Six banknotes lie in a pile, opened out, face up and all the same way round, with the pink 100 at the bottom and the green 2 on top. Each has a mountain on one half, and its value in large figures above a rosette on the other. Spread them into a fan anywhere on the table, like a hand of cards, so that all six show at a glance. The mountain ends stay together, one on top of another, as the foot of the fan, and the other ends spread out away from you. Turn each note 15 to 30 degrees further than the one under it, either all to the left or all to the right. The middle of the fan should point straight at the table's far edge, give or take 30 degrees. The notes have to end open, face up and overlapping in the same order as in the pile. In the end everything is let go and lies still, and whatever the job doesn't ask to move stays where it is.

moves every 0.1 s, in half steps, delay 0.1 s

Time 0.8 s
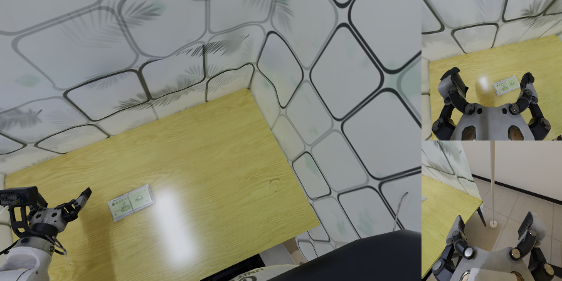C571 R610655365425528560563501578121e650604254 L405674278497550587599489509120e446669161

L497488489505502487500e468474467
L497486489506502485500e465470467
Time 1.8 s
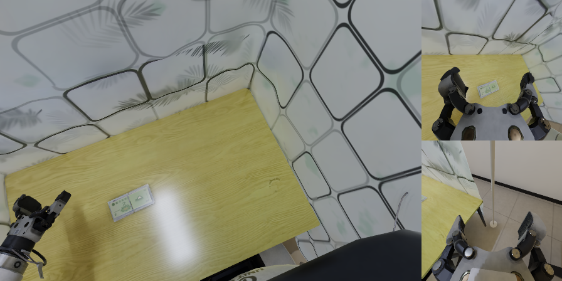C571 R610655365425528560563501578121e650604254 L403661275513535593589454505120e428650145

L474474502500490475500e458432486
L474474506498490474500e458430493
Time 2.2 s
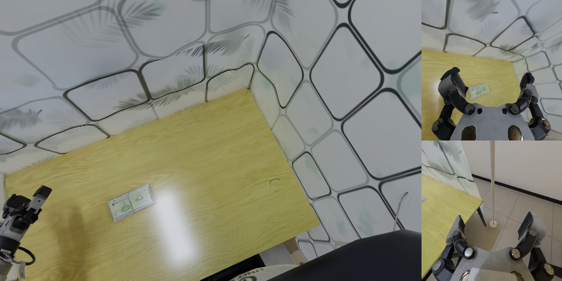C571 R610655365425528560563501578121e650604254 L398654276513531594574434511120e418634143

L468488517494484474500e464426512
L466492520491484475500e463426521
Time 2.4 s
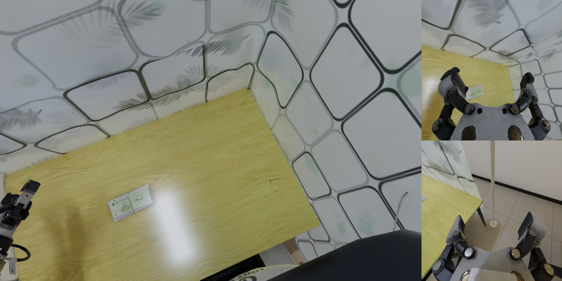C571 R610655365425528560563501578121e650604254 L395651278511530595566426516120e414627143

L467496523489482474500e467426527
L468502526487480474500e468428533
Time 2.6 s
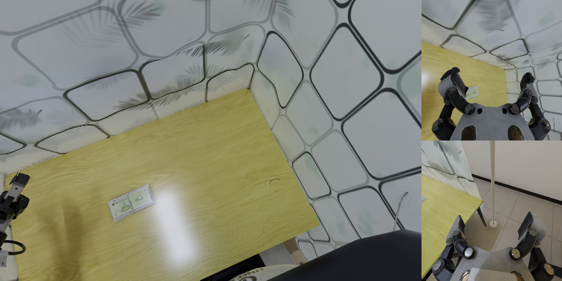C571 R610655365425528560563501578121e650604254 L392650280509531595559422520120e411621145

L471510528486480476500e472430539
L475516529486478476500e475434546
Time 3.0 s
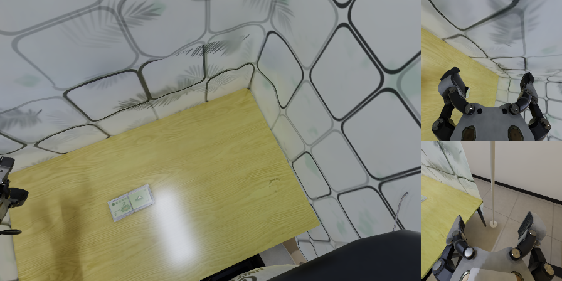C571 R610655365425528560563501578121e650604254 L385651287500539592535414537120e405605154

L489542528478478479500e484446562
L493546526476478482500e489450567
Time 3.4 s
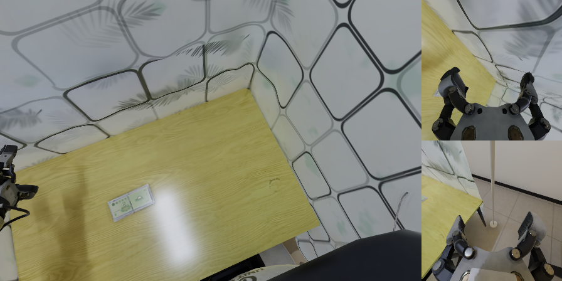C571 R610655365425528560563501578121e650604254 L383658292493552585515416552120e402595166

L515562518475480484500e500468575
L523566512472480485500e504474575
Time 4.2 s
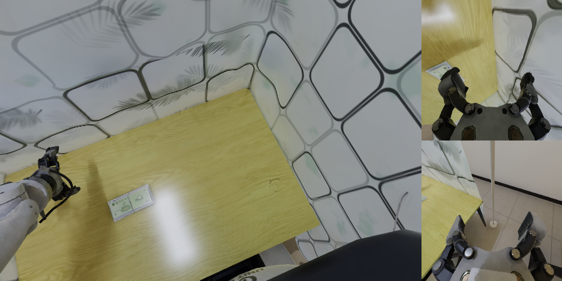C571 R610655365425528560563501578121e650604254 L396687295488584552475446581120e405586198

L560562483472490489500e522506564
L562560479472492489500e522508560
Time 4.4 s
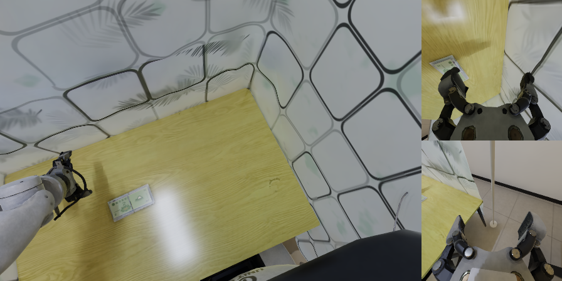C571 R610655365425528560563501578121e650604254 L400692293489589545471454584120e406586203

L563554477473492492500e524510556
L563550473474492493500e524512552
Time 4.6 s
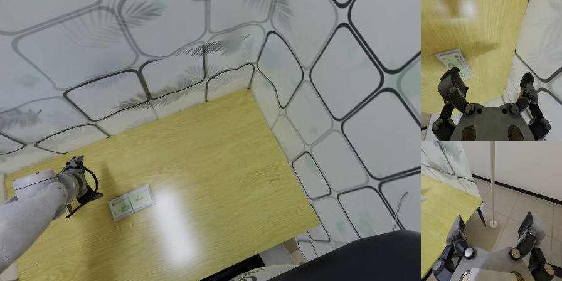C571 R610655365425528560563501578121e650604254 L408700290492594533465467587120e409587210

L562546475476494494500e524512547
L558542473478496495500e524512543
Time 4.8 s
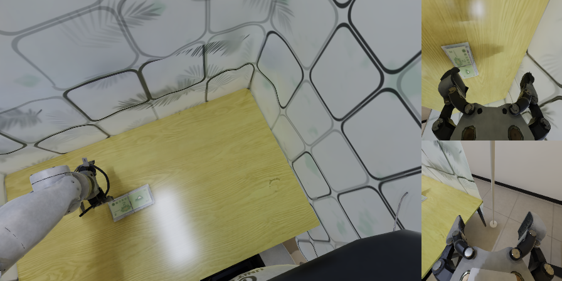C571 R610655365425528560563501578121e650604254 L415705287493597523461476589120e412588216

L557536474481496494500e523512538
L551532473481498494500e521512532
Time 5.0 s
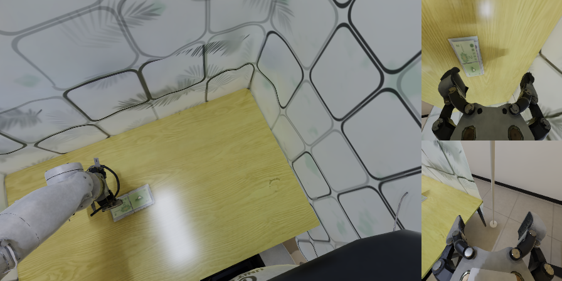C571 R610655365425528560563501578121e650604254 L419708285495598518459482590120e414589219

L547528476482498495500e519512528
L541522479487498495500e516510525
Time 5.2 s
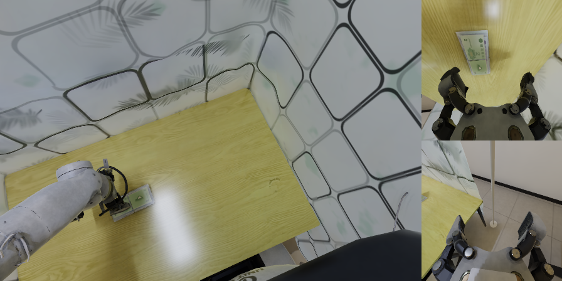C571 R610655365425528560563501578121e650604254 L426712282497600509457491590120e416590223

L535518483489498496500e514508519
L525514484490498497500e512508516
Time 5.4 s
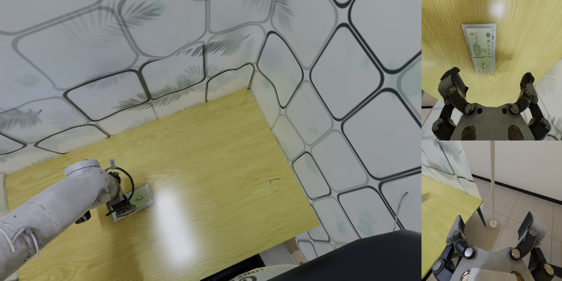C571 R610655365425528560563501578121e650604254 L430714280499600504456496590120e418591225

L517510489494500499500e508506511
L510506494e505504507
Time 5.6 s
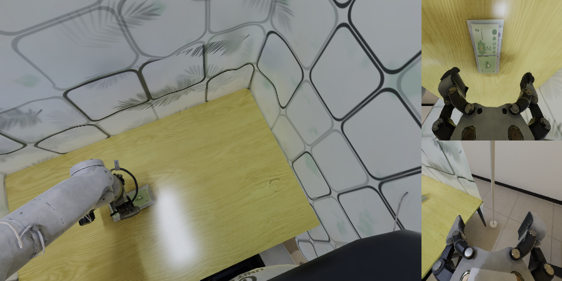C571 R610655365425528560563501578121e650604254 L432715278500600501456499590120e419592227

L506502497e503502504
hold
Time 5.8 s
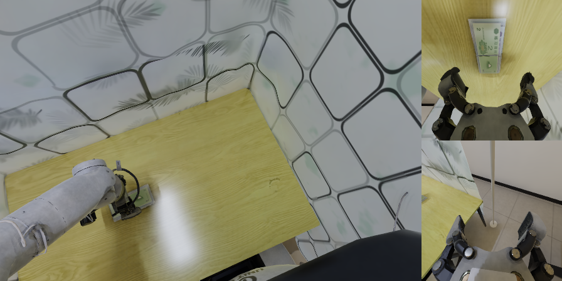C571 R610655365425528560563501578121e650604254 L433716278500600501456499590120e419592227

hold
hold
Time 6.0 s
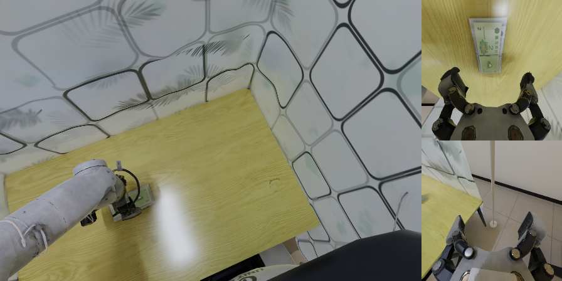C571 R610655365425528560563501578121e650604254 L433716278500600500456500590120e419592227

hold
L514522503498500499470
L525540505498500499470
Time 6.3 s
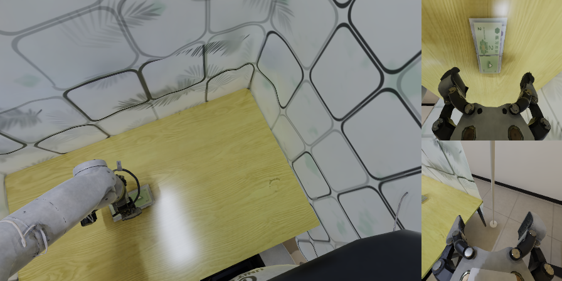C571 R610655365425528560563501578121e650604254 L434716278500600500456500590115e420592228

L521534503498500499481
L517528502
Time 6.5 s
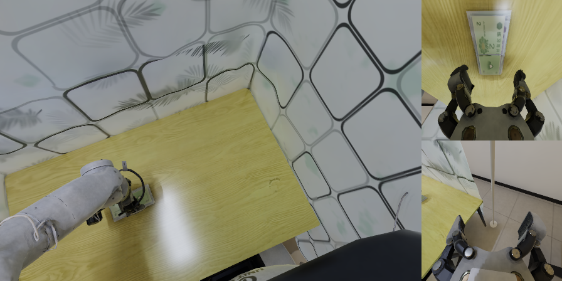C571 R610655365425528560563501578121e650604254 L436720278500600499456501590092e421595230

L517526507e502530505
L519526503e500530504
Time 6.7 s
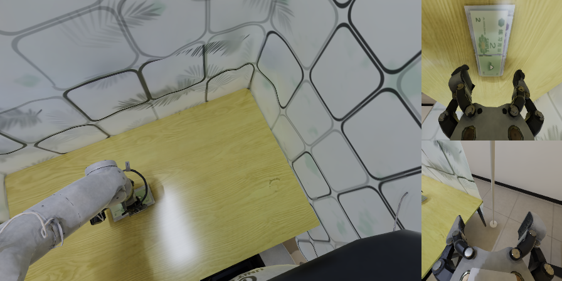C571 R610655365425528560563501578121e650604254 L438723279500600499456501590091e422597231

L514522503
L506514501
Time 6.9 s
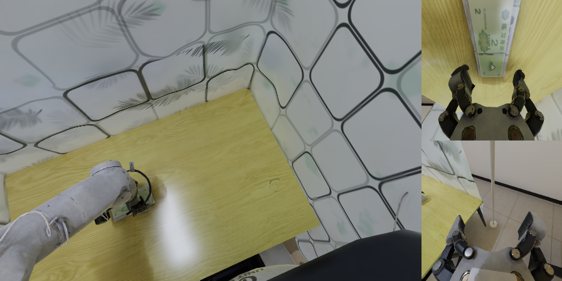C571 R610655365425528560563501578121e650604254 L439725279500600499456501590091e422600231

L504512502
L501514503
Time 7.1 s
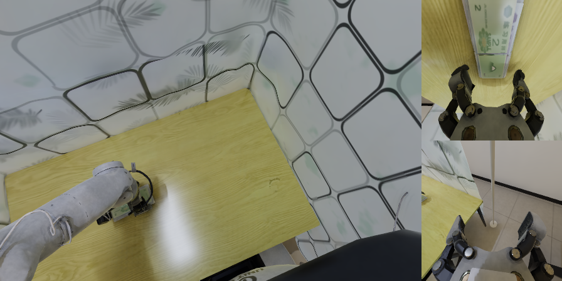C571 R610655365425528560563501578121e650604254 L440727279500600499456501590091e422601232

L502516501
L500516500
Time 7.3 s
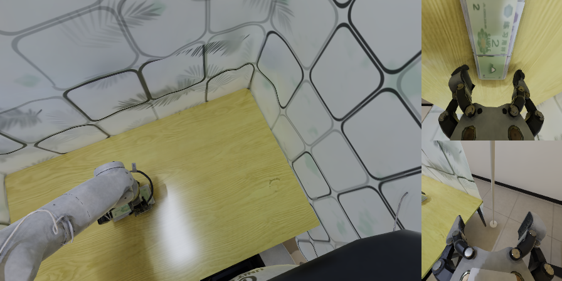C571 R610655365425528560563501578121e650604254 L440728279500600499456501590091e423602232

L499512502
L499510502
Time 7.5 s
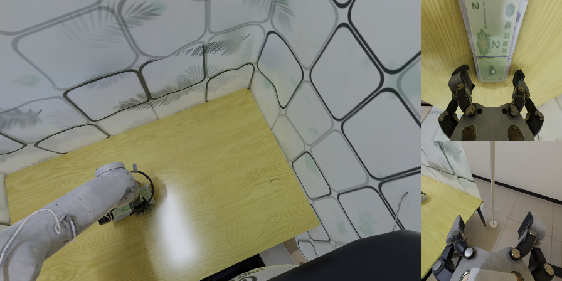C571 R610655365425528560563501578121e650604254 L440729279500600499456501590091e423603233

L500506500502500501494
L500502500502500501494
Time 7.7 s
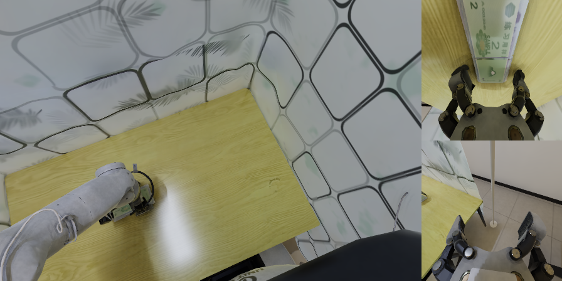C571 R610655365425528560563501578121e650604254 L440730279500600499456501590091e423604233

L501500498500500500469
L498500499500500500471
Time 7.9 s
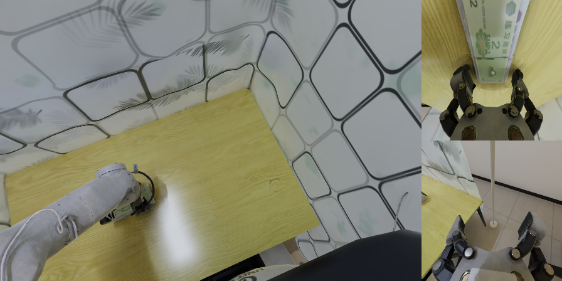C571 R610655365425528560563501578121e650604254 L441730279500600500456500590085e423604233

L498500499500500500483
L497500501500500500490
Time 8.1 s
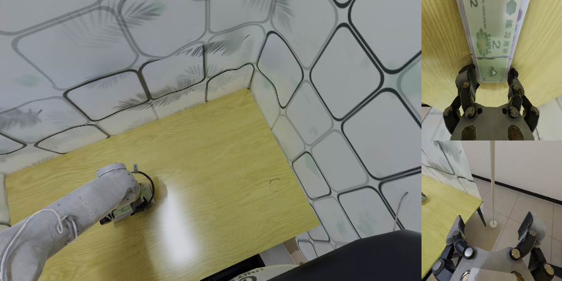C571 R610655365425528560563501578121e650604254 L441730279500600500456500590067e423604233

L498500499500500500490
L500500500500500500490
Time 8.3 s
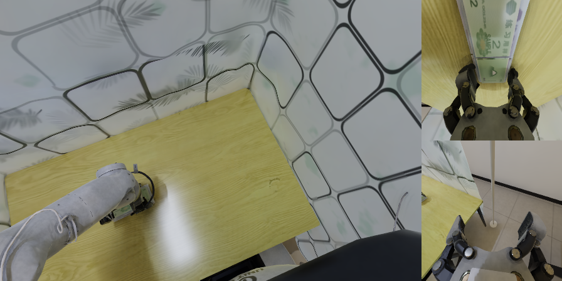C571 R610655365425528560563501578121e650604254 L440730279500600500456500590067e423604233

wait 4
L500494500500510500490
L500486500500518500490
L500486500500528500490
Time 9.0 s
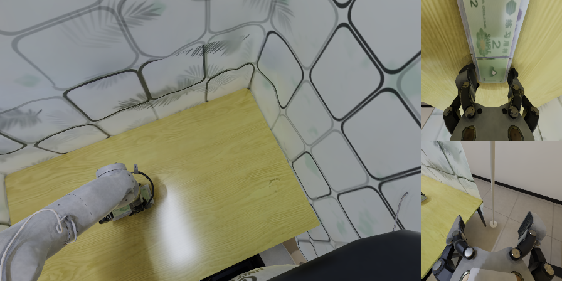C571 R610655365425528560563501578121e650604254 L440730279500600500460500592067e423603233

L500492500500536500490
L500496500500538500490
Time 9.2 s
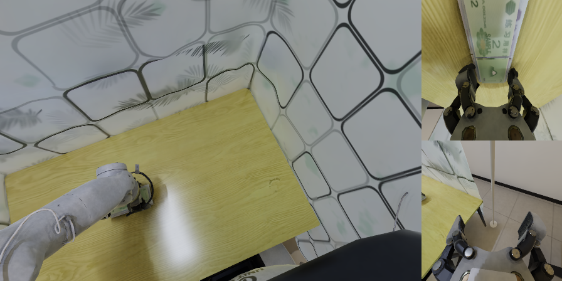C571 R610655365425528560563501578121e650604254 L440728279500600500471500596067e423602233

L502498501500538500490e523480520
L501498498500536500490e529480523
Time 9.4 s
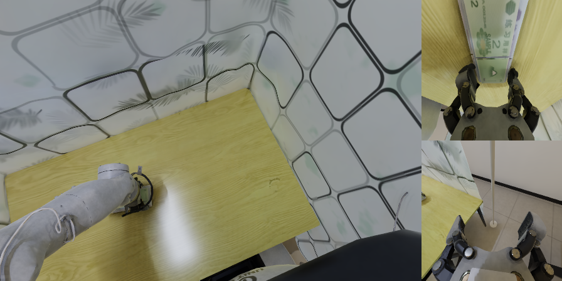C571 R610655365425528560563501578121e650604254 L440728279500600500482500598067e424601233

L496498500499538502490
L496500498499538502490
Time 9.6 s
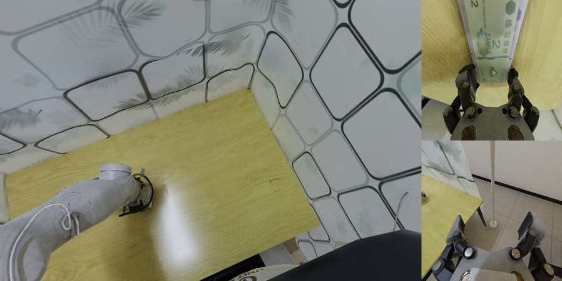C571 R610655365425528560563501578121e650604254 L441728279501600500500500600067e427599236

L499500502499536502490
L500502500499530502490
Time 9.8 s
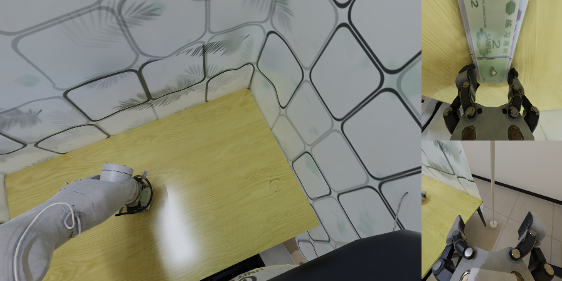C571 R610655365425528560563501578121e650604254 L441728279500600500511500599067e428598236

L499506502500524500490e524494515
L499508502500512500490e522496514
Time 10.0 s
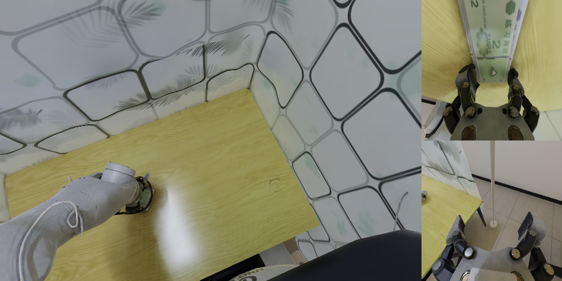C571 R610655365425528560563501578121e650604254 L441729279500600500524500597067e429598238

L495508502
L496506503500500500514
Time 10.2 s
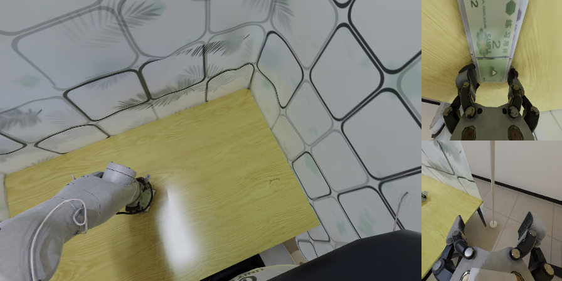C571 R610655365425528560563501578121e650604254 L441730279500600500527500596067e431598239

L500504500500500500510
L500504500500500500506
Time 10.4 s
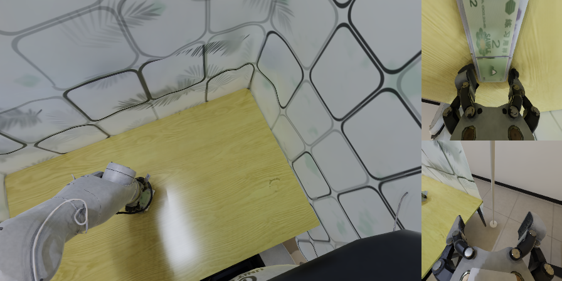C571 R610655365425528560563501578121e650604254 L441730279500600500527500596070e431598239

L500504500e517496511
L500504500e518494512
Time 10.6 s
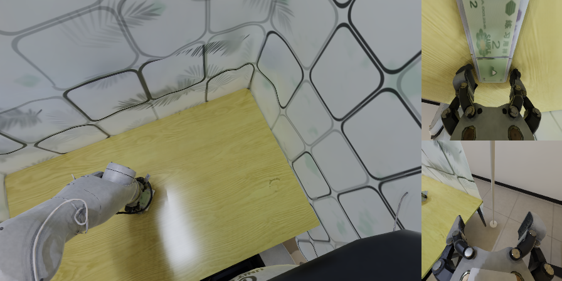C571 R610655365425528560563501578121e650604254 L441730279500600500527500596077e431598239

hold
L497502501
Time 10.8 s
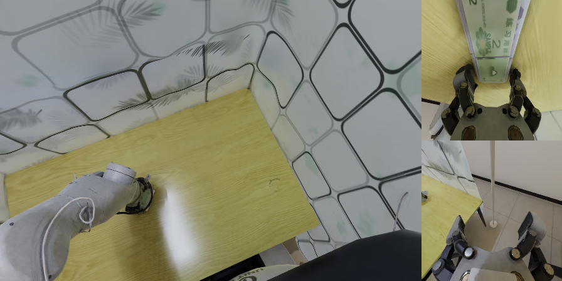C571 R610655365425528560563501578121e650604254 L441731279501600499527500596077e434598241

L497504501
L497504501
Le509500505
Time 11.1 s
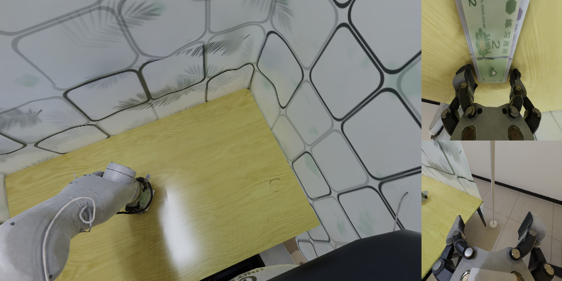C571 R610655365425528560563501578121e650604254 L441731279501600500527500596077e434598241

Le509498505
hold
